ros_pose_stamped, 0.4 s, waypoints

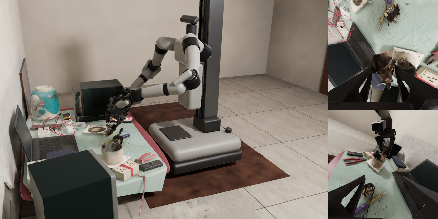R 475 -96 208, 39 90 -16, 85 -29 44, 89. L 556 109 209, 32 -35 -88, -68 56 -47, 55. Base. Camera 888 1691 873, -35 -87 -34, -93 38 0
right_pose: {position: {x: 0.4748, y: -0.0958, z: 0.2078}, orientation: {x: -0.526, y: -0.552, z: -0.608, w: 0.221}}
right_gripper: {position: 0.0889}
left_pose: {position: {x: 0.5563, y: 0.1087, z: 0.2089}, orientation: {x: -0.403, y: 0.881, z: -0.234, w: 0.076}}
left_gripper: {position: 0.0551}
base: {forward: 0.0000, left: 0.0000, turn_left: 0.000}

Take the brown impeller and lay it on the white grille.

right_pose: {position: {x: 0.4745, y: -0.0956, z: 0.2076}, orientation: {x: -0.526, y: -0.553, z: -0.607, w: 0.221}}
left_pose: {position: {x: 0.5335, y: 0.0683, z: 0.2084}, orientation: {x: -0.432, y: 0.810, z: -0.395, w: -0.025}}
left_gripper: {position: 0.0146}
